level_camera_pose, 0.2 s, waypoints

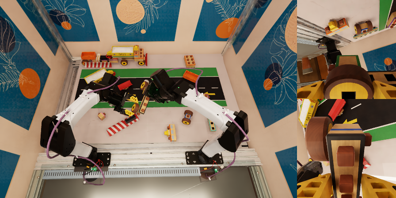R 2 720 444, -49 78 40, 80 58 -15, 31. L -76 750 382, 83 54 -14, 33 -27 90, 51. Camera 943, 0 87 50, 100 0 0
R500680361451578540580558485031 L481688346583554486533473590051

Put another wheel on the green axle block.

R496673363443569545572568488000 L483688347573566483541478589010
